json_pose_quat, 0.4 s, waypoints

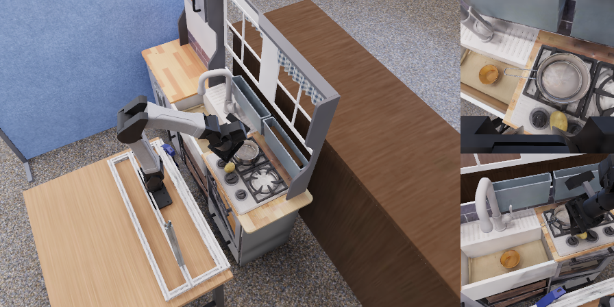R 272 -40 69, 41 30 -86, 36 -92 -15, 47. Camera -66 -733 1209, 27 50 -83, 88 -47 0
{"arm": {"position": [0.272, -0.040, 0.069], "rotation": [0.118, -0.951, -0.161, -0.234], "gripper": 0.047}}

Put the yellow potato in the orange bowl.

{"arm": {"position": [0.274, -0.083, 0.080], "rotation": [0.087, -0.944, -0.218, -0.231]}}
